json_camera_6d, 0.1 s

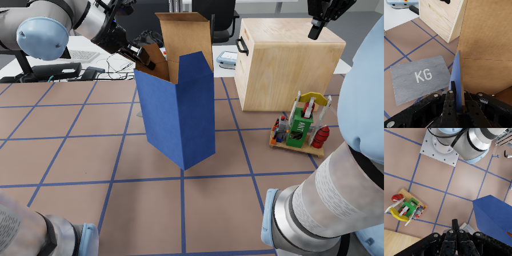R 271 -209 496, -19 80 57, -90 10 -43, 0. L -126 -190 683, 62 34 71, 64 30 -70, 4. Camera 644, -1 -76 -65
{"right": {"position": [0.271, -0.209, 0.496], "rotation": [0.397, 0.596, -0.698, -0.898, 0.096, -0.429], "gripper": 0.000}, "left": {"position": [-0.126, -0.190, 0.683], "rotation": [0.447, -0.894, 0.034, 0.645, 0.295, -0.705], "gripper": 0.004}}

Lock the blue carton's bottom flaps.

{"right": {"position": [0.274, -0.209, 0.495], "rotation": [0.404, 0.595, -0.695, -0.897, 0.107, -0.429], "gripper": 0.000}, "left": {"position": [-0.025, -0.183, 0.673], "rotation": [0.594, -0.774, -0.219, 0.472, 0.556, -0.684], "gripper": 0.000}}
